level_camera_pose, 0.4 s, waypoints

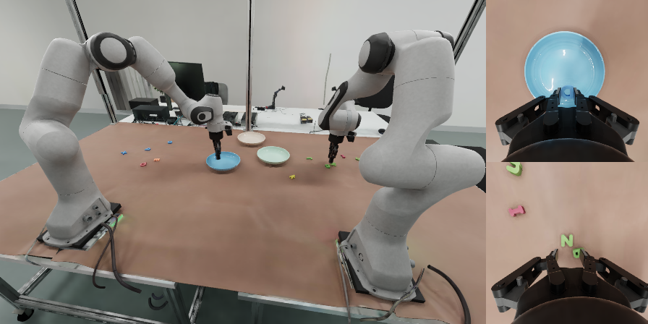R 508 578 982, 1 100 0, -28 0 -96, 47. L -140 557 972, 1 100 -1, 26 -1 -97, 26. Camera 625, 0 53 85, 100 0 0
R627645496501600500472500404047 L465639493501600499526499403026

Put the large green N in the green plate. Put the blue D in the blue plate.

R628645496500600500472500404047 L466639494500600500526500403000
